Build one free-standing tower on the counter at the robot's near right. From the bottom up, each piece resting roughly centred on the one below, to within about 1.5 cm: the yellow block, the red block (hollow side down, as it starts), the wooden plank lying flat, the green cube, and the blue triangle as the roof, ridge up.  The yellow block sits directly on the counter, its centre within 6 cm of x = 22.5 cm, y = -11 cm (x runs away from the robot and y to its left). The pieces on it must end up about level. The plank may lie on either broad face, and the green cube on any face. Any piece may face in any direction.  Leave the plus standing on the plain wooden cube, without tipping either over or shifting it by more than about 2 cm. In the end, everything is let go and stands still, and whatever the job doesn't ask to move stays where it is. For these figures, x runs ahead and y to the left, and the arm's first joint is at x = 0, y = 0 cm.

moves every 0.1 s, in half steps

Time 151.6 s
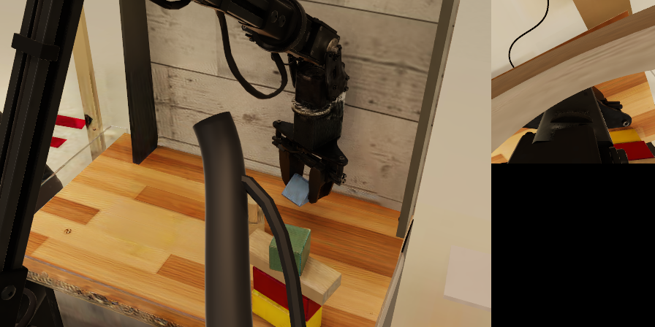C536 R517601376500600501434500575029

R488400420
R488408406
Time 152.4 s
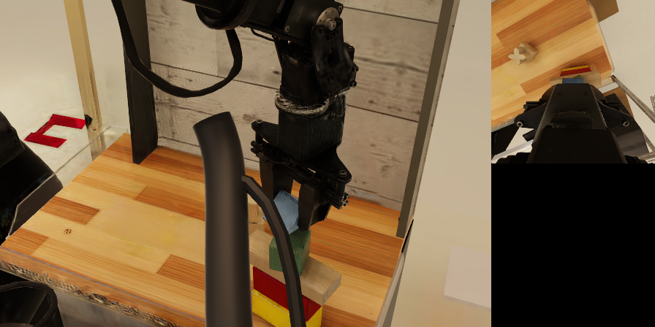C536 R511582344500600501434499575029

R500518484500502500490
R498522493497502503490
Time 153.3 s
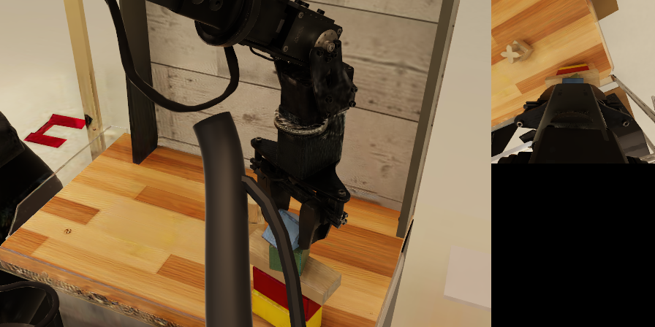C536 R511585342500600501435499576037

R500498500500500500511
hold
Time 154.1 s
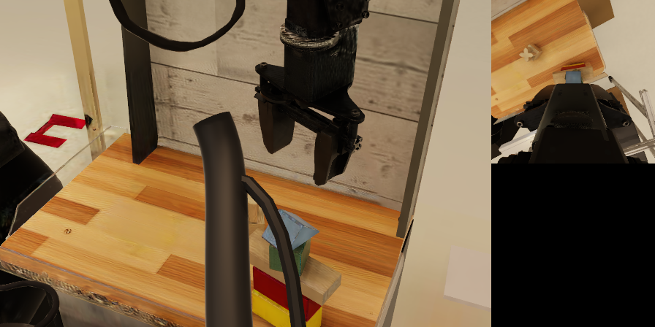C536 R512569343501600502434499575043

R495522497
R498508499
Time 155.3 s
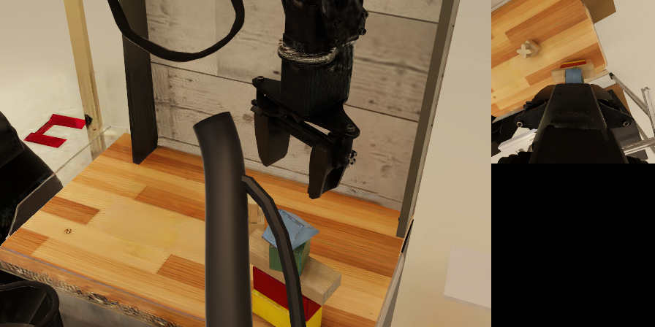C536 R511571342499600501434499575043

hold
hold
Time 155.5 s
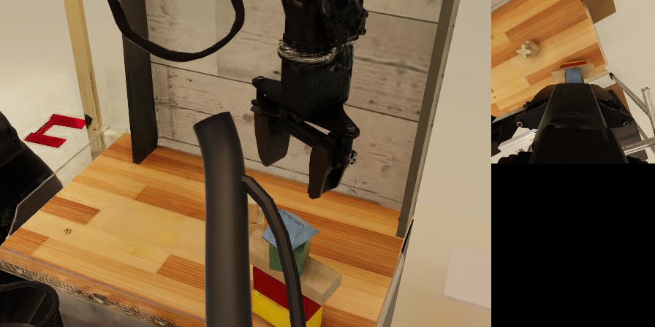C536 R511571342499600501434499575043

done
